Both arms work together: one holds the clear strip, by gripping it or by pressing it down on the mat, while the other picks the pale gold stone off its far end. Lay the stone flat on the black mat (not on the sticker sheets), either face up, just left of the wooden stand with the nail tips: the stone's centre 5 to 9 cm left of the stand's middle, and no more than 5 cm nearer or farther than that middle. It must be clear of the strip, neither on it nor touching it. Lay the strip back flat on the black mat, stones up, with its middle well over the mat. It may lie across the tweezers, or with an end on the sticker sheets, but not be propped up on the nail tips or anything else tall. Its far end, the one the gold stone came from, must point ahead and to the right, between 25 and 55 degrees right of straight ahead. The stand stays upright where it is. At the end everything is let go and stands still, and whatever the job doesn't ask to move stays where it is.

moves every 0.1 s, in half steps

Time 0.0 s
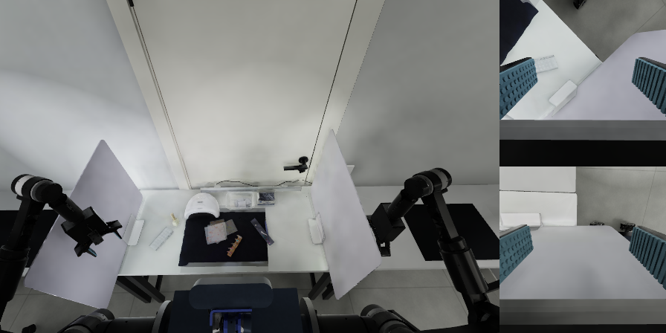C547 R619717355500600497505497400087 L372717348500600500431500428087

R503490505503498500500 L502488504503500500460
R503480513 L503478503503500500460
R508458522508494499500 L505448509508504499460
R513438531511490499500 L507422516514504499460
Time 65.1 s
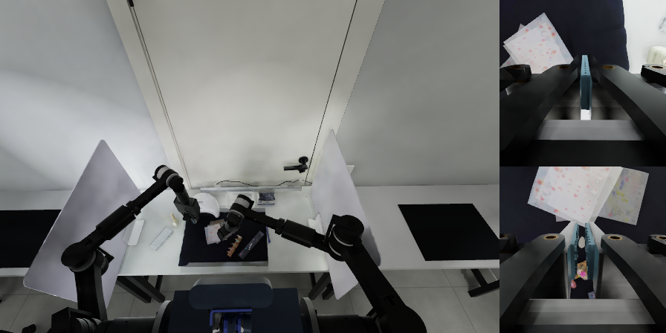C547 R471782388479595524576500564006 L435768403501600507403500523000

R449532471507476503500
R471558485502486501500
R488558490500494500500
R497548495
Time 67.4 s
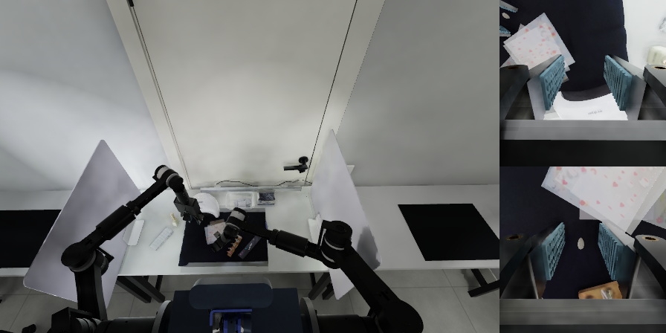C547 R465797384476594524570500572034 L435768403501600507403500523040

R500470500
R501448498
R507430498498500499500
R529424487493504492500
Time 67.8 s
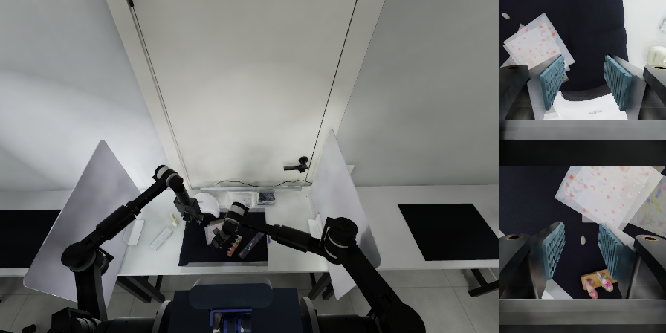C547 R467784383477595522570500572034 L435768403501600507403500523040

R549424475489510488500
R550438476489510488500
R548454479490508490500
R533472485492506494500
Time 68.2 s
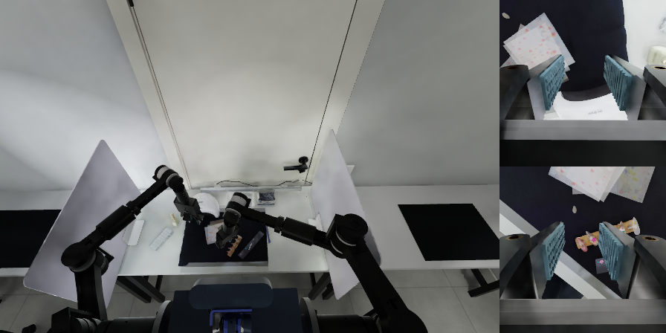C547 R476773378486598516574500567034 L435768403501600507403500523040

R519484489495504496500
R509492495
hold
hold
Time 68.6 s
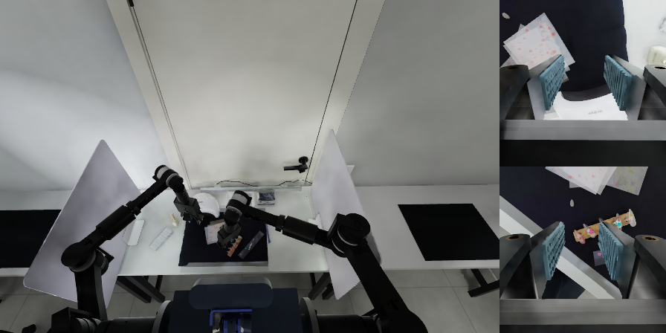C547 R478771377488598514575500566034 L435768403501600507403500523040

hold
hold
hold
hold
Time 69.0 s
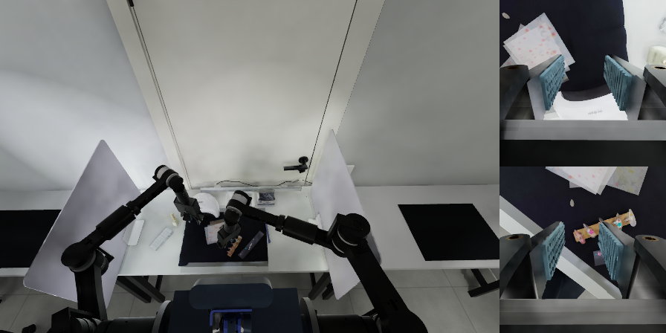C547 R478771377488598514575500566034 L435768403501600507403500523040

hold
hold
hold
hold
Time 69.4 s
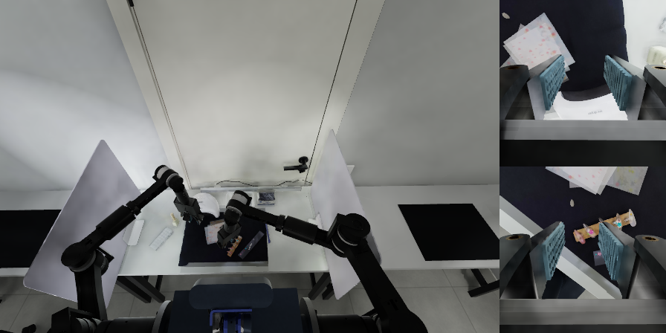C547 R478771377488598514575500566034 L435768403501600507403500523040

hold
hold
hold
hold
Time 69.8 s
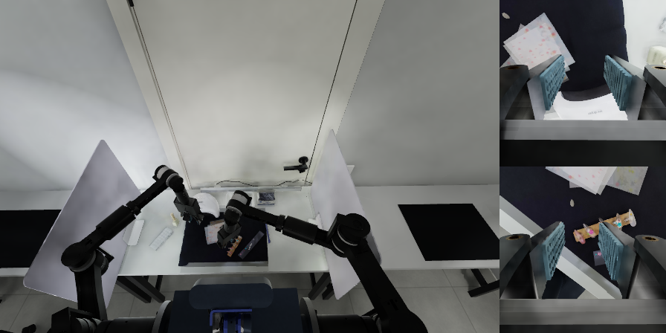C547 R478771377488598514575500566034 L435768403501600507403500523040

done
